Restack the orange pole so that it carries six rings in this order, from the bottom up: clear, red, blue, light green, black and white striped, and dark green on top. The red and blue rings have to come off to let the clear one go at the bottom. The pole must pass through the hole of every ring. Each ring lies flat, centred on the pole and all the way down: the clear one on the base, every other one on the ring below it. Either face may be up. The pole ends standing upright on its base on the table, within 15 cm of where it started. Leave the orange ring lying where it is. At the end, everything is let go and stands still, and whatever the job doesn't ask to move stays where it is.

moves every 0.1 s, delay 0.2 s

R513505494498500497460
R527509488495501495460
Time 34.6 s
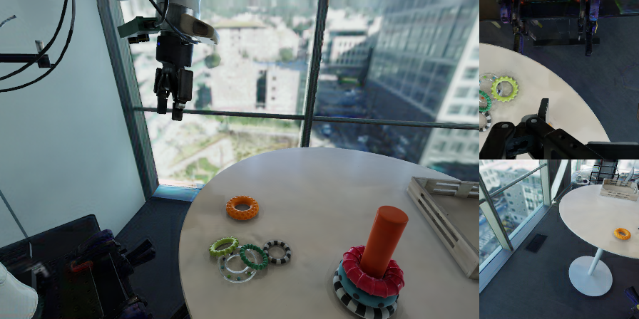C528 R458545379482596476441509580088e393442311

R539513483493501492460
R536512487495502493463
R539513488495502492473
R542512487494502491482
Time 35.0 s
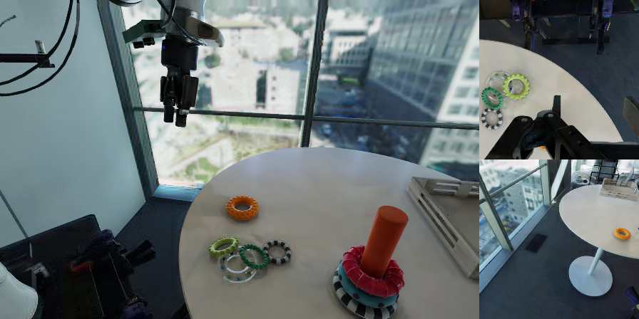C528 R463547375486595472441514579061e394442312

R548512486493502490492
R539509490495502492500
R540510490495502492500
R543510489494502491500
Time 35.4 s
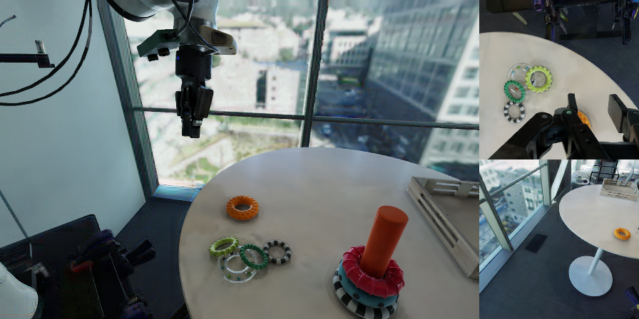C528 R473551369492594466443523579038e398443314

R548512486493502489500
R539509491495502492500
R541511490495502492500
R544511489494502491500
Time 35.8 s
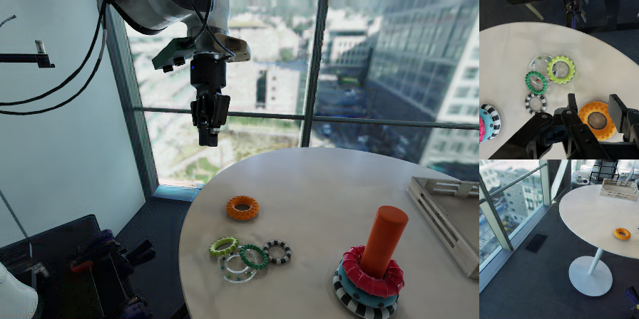C528 R483554365498592460445532577038e403443317

R550512486493502489500
R540510490495502491500
R541511490495502492500
R544511489494502491500
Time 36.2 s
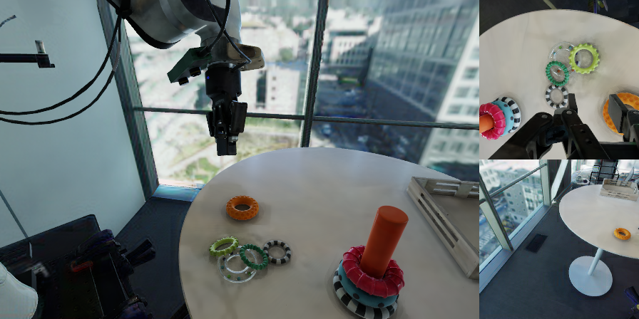C528 R493558360504589455449541575038e408445319

R549512487494502490500
R541510491495502491500
R542511490495502491500
R545511488494501491500
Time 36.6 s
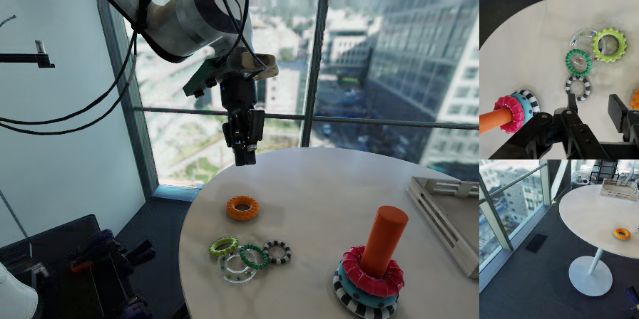C528 R503561355510585449453549573038e414447322

R550512486494501490500
R541510490495501492500
R542512489495502491500
R545512489495501490500
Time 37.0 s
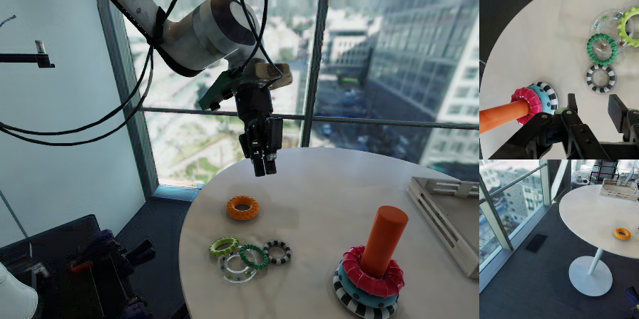C528 R513564350515581443457557570038e420450325

R550513487494501489500
R541511490495501491500
R542512489495501491500
R545512489495501491500
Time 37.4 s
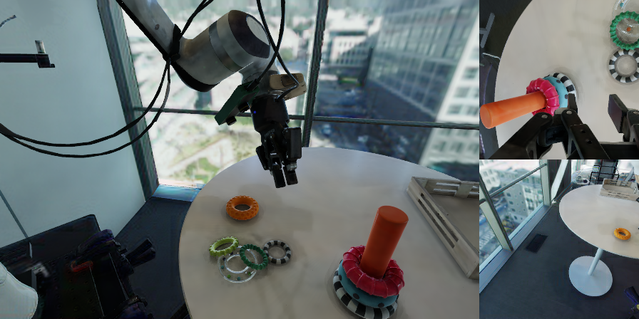C528 R523568346520576438462564567038e426453328

R548512487494501490500
R542510490495501491500
R537512490496501493500
R531512492497500494500
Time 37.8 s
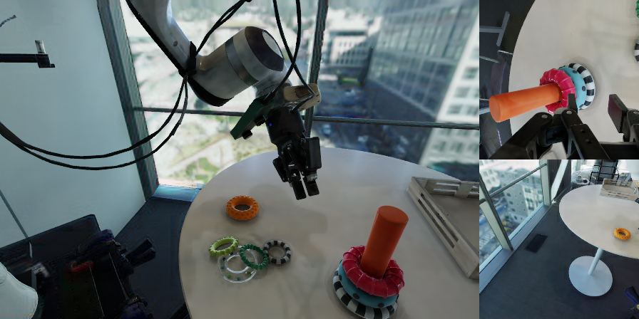C528 R533571341524571433468571563038e432458331

R528510492498500494500
R525509492499500494500
R522507493499499495500
R520505495499499496500
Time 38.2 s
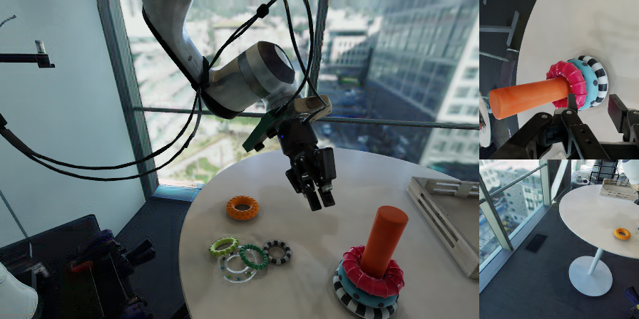C528 R540575337526567430471574561038e437462333

R519504496499499496500
R518504496500500496500
R518505496500500496500
R517505496500499496500
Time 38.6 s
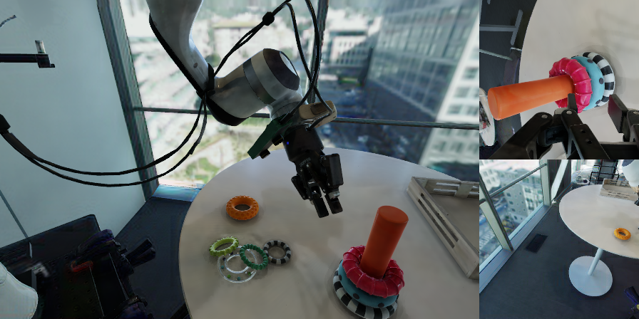C528 R542577335527566429472575560038e439464333

R515503497500499496500
R513502499500499497500
R512500500500499497500
R511499501500499497500
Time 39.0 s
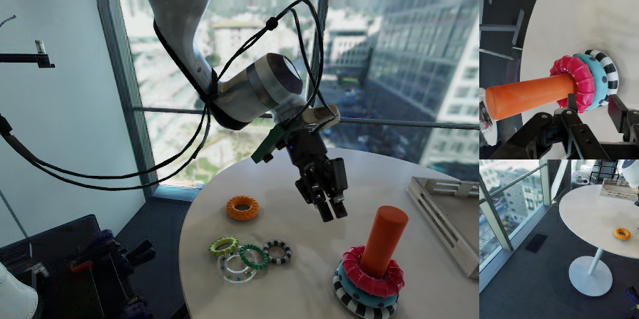C528 R544578334527565429473576559038e440465334

R511499501500499497500
R510499501500499497500
R508500500
R506501500
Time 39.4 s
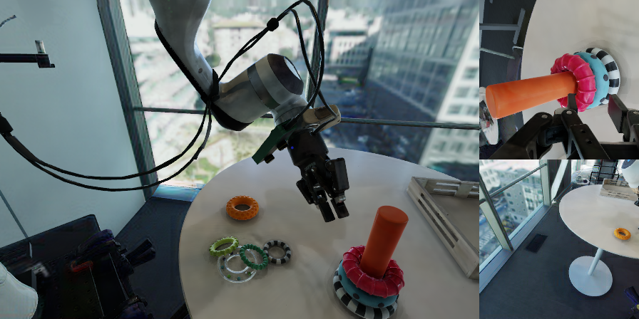C528 R545578334528564429474576559038e441465334

R503501500
hold
hold
hold
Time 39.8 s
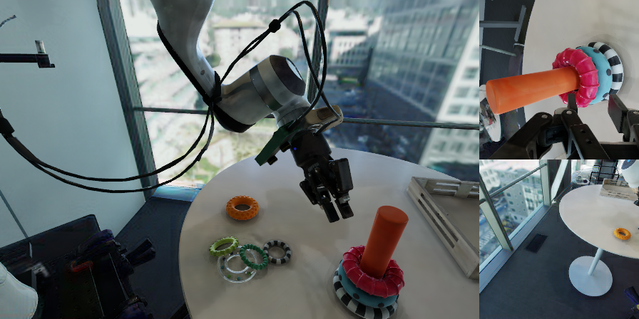C528 R547578334530564429475577559038e442466334

hold
R504509493
R509520485501500500500
R512527479
R513530477
R511525480
R508519486
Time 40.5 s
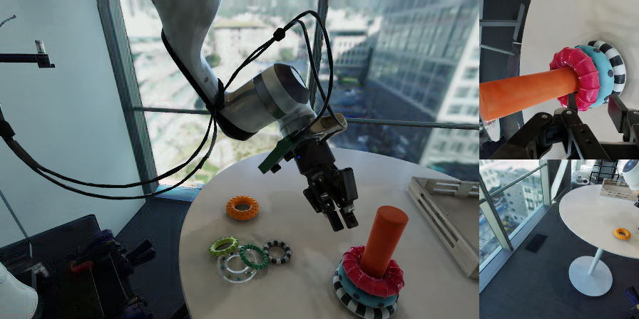C528 R549583330530564430475577559038e443468334

R506514489
R505511491
R503507494
R502504496
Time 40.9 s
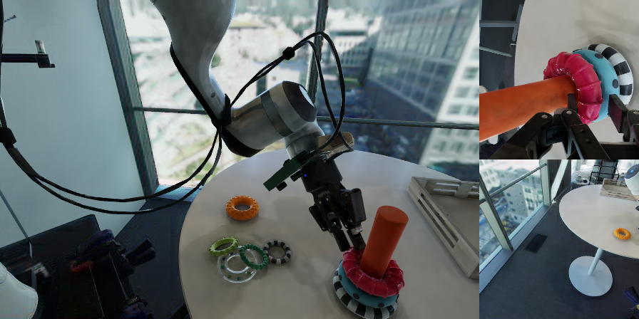C528 R551589325530564430475576559038e447471333

R502501498
hold
hold
hold
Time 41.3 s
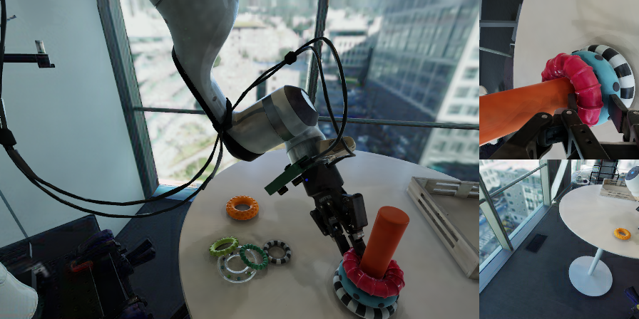C528 R552590324530564430475576559038e447472333

hold
hold
R499501500500500501463
R499501500499500501463
R499501500499500501467
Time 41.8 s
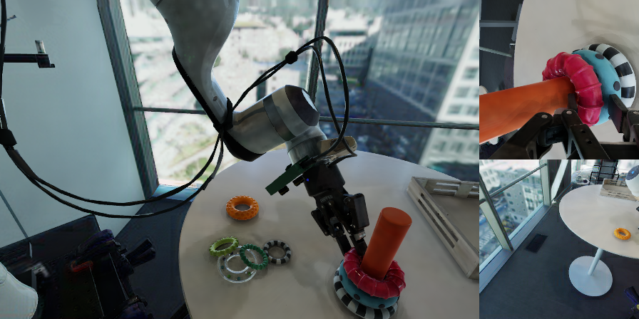C528 R552590324530565430475576560036e448472333

R499500501500500500474
R499500501500500500474
R499500501500500500474
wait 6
R496490499499500502490
R493481497498500504490
R493463497498500504490
R494446497498501503490
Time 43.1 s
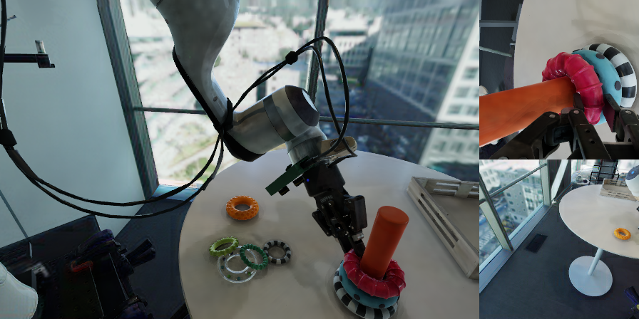C528 R552590324530564430475576559027e447471333

R493433498
R492426498
R489425498501502503490
R488427498501502503490
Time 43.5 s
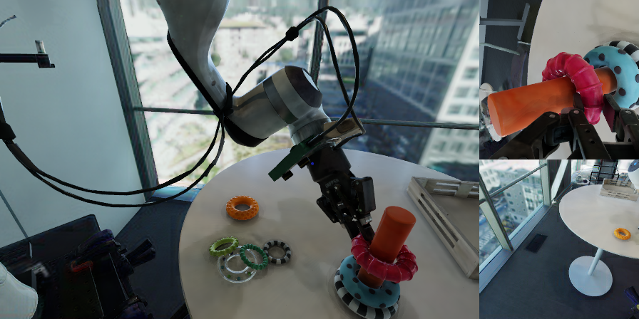C528 R554578323531563428474578557027e444467331

R488430500501501503490
R489432502501501503490
R498441520502501503490
R507448538503502503490
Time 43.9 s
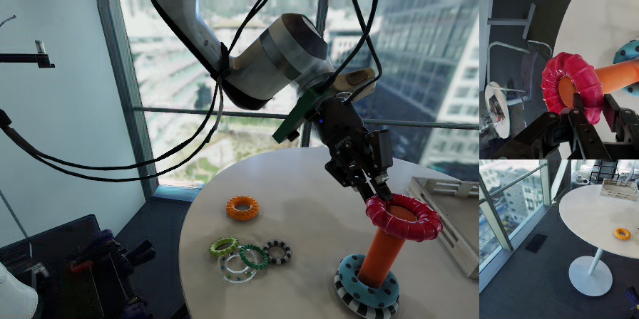C528 R554557323531562428475578557027e437460328

R512470547504502503490
R515490550504502503490
R517507546503502503490
R516526535502502504490
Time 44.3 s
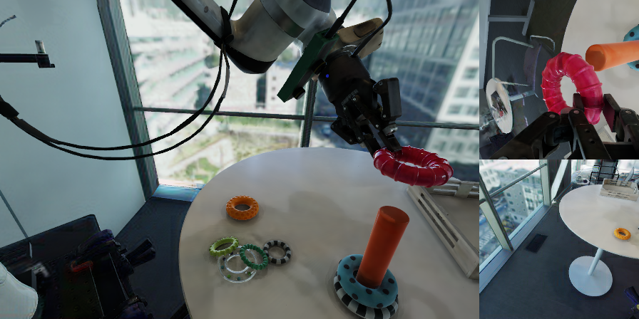C528 R557541333532564431475576559027e435459328

R513537527501502504490
R511544521501502504490
R507534515501503503490
R506534516502503502490
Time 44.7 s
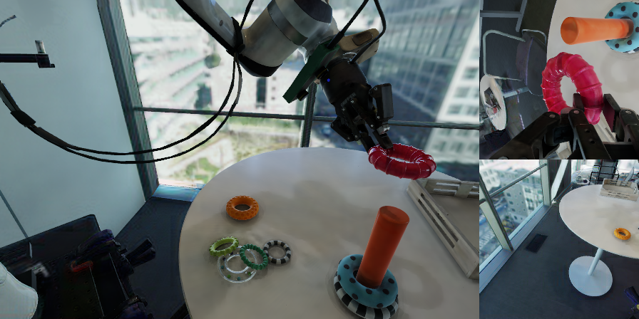C528 R562548343532566432474575561026e441465334

R506535517503503502490
R506539519504502502490
R506532517504502501490
R507535517504502501490
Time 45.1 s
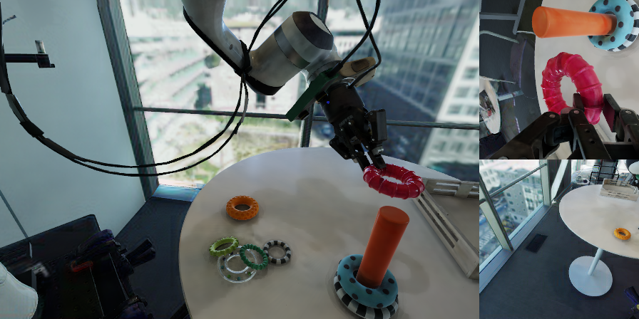C528 R564560346530566431473575560026e446472337

R507537518504502500490
R508542520504501500490
R507534518503501500490
R507536518503501501490
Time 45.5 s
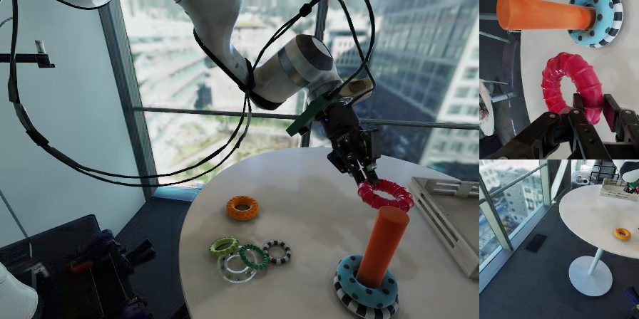C528 R565571350529568432472574562026e450479340

R508537519504502501490
R509540520504502501490
R508533518504502500490
R507531516503501500490
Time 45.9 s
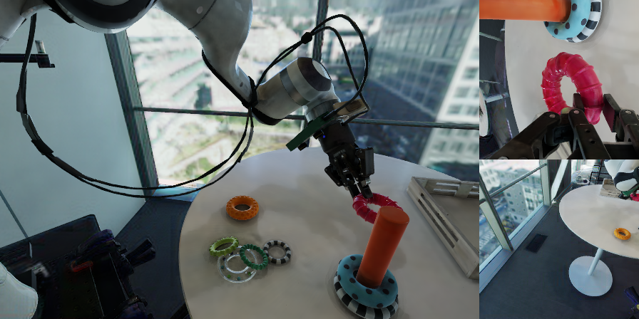C528 R567582353528568433472573562026e453487343

R506527514503501500490
R505524513503501500490
R504519511503501500490
R503516509503501500490
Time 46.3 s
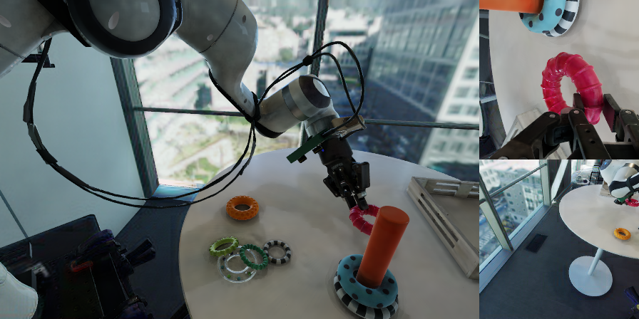C528 R568592356528569433471572563026e456495344

R502513508503502500490
R501511507503502500490
R501510507503502500490
R501510506
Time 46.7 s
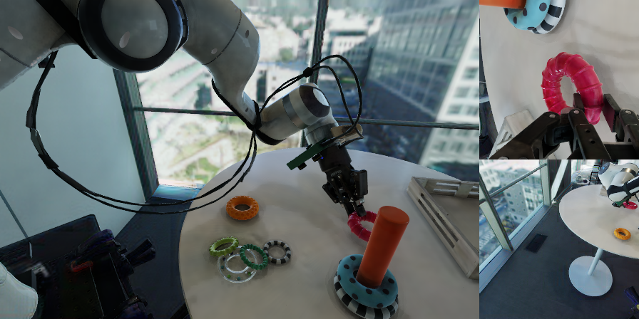C528 R569597357528569433471572563026e457499345

R501510506
R501510506
R501508506
R501505506
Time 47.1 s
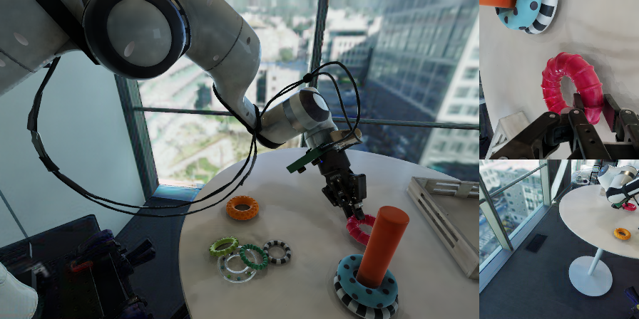C528 R569600357528569433472572563026e458501346

R501502506
R501500505
R500500505
R501499504
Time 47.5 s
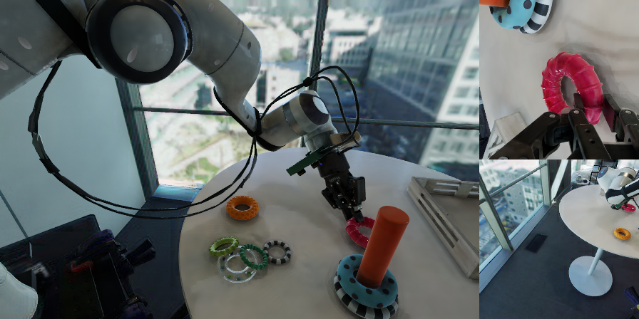C528 R569602357527570434472572564026e458502346

R501499502
R501499500500499500514
R500500499499499500509
R500500499499499500509
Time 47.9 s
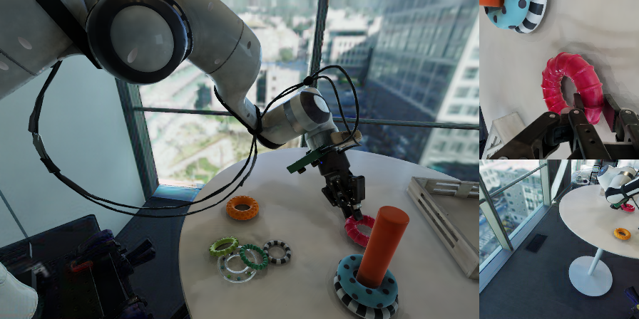C528 R569601359527571435473570566026e458503346

hold
hold
hold
hold
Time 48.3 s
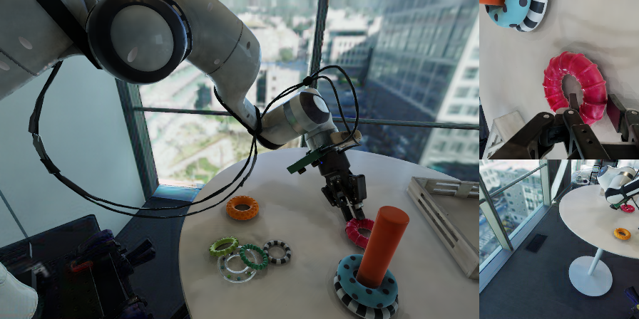C528 R570601359527571435473571565035e458503346

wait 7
R493488509
R488476519
R477466508499500500500
R466460493497501499500
R460462472496502500500
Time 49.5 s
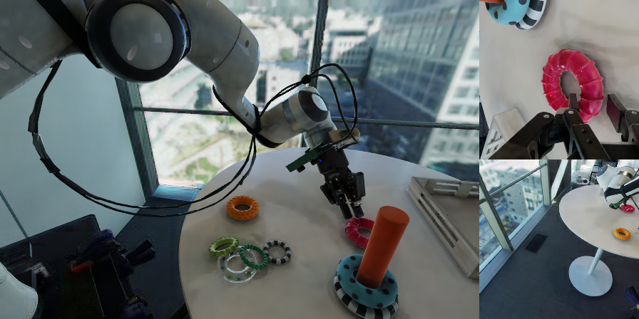C528 R569599362529571436472570565035e457499347

R459466459495503499500
R463472457496502498500
R465476457496500496500
R467479460496499496500
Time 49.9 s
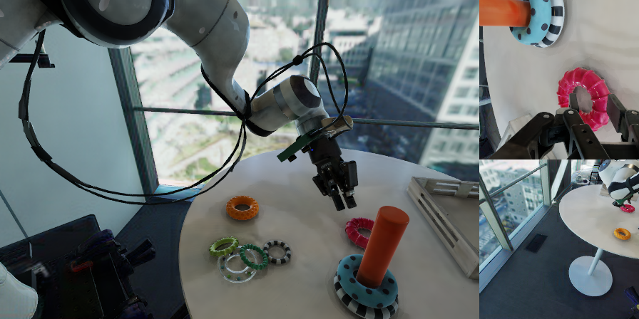C528 R561591357527570433472572564035e453489346

R469480464496499496500
R475482474497499496500
R481487479498499496507
R487490482498498496507
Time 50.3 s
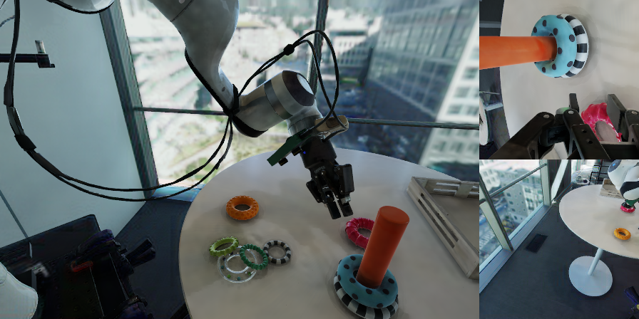C528 R553587345526567431473574562035e448478342

R491493483498498496500
R494494485498498496500
R496494488499499496500
R497494490499499496500
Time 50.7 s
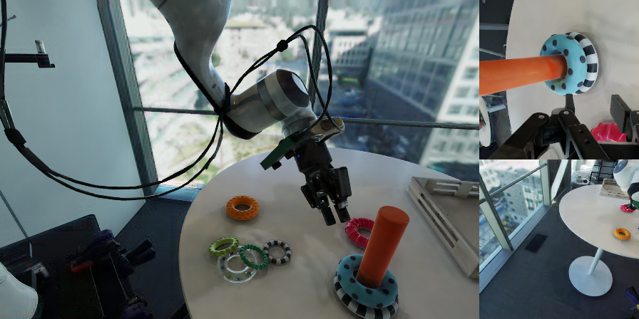C528 R549587339526566430473575561042e445473340

R498493492499499496500
R499493492499498496500
R499493492499498496500
R500493495499498496500
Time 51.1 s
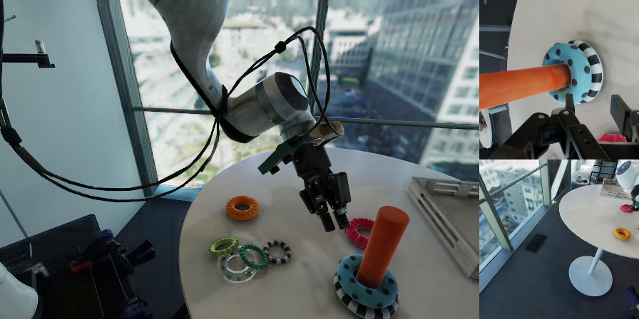C528 R548587336526566430473575560042e444472339

R501492497499498496500
R502492500499499496500
R502492500499499496500
R502492501499499496500
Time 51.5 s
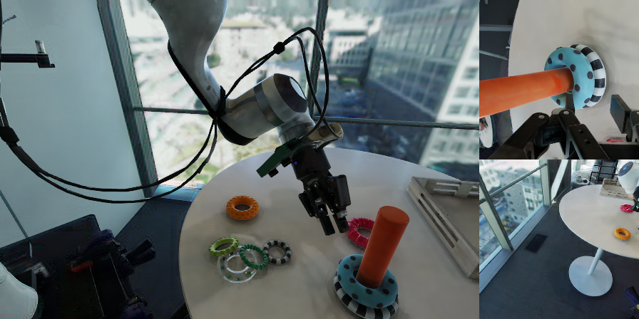C528 R547588334527566430473575560042e444471338

R502492501499499497500
R501493501
R500495502
R499498502
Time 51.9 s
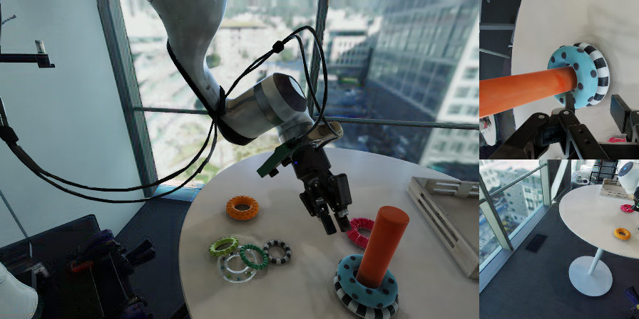C528 R548586334528565429474576559042e444471338

R499500502
hold
hold
hold
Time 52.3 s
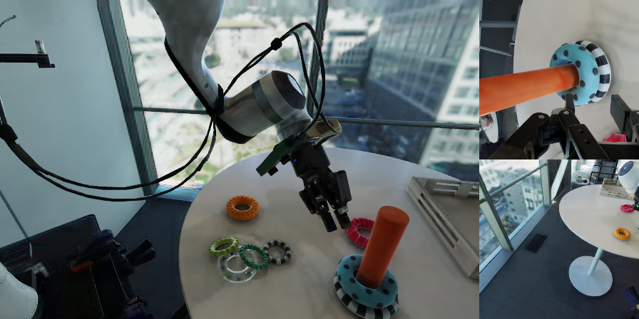C528 R547585335530564430475576559042e443470338

R500500498
hold
hold
hold
hold
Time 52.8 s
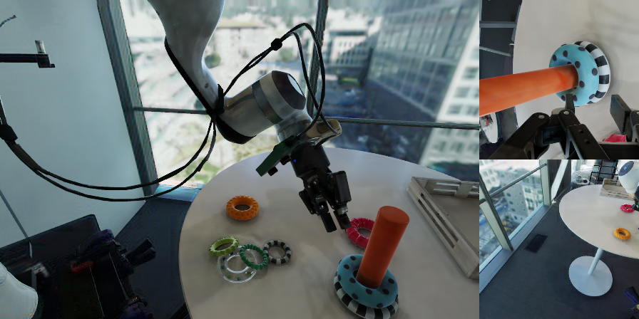C528 R547586334529565430475576559042e443470337

hold
R505511491500500499500
R509523482
R510526481
R511530481
R512529484
